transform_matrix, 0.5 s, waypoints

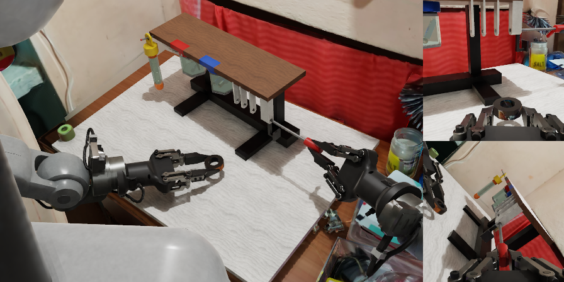R 438 -245 159, 79 59 -16, 46 -40 79, 15. L 478 -48 63, 39 -89 -23, -91 -41 1, 39. Camera -123 -199 736, 69 16 -70, 12 -99 -12
right matrix: -0.406 0.462 0.789 0.438 0.696 -0.403 0.594 -0.245 0.592 0.790 -0.158 0.159; gripper: 0.015
left matrix: 0.102 -0.913 0.394 0.478 -0.203 -0.407 -0.891 -0.048 0.974 0.010 -0.227 0.063; gripper: 0.039

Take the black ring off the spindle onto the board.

right matrix: -0.405 0.463 0.788 0.438 0.695 -0.404 0.595 -0.245 0.594 0.789 -0.159 0.159; gripper: 0.000
left matrix: 0.085 -0.913 0.399 0.479 -0.215 -0.407 -0.888 -0.046 0.973 -0.011 -0.231 0.059; gripper: 0.031
